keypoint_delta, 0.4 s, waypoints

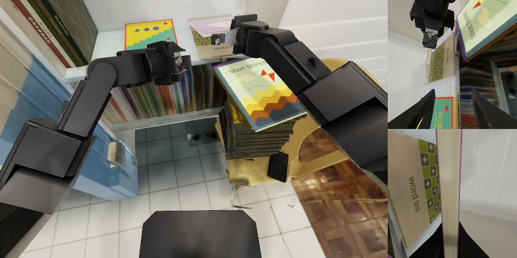R 131 340 580, -22 36 91, -7 -93 35, 12. L -34 332 416, 65 39 65, 13 79 -60, 50. Base. Camera 445, -1 87 50, 100 1 0

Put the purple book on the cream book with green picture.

R493503516498486506499508497 L500500500501504497500496503
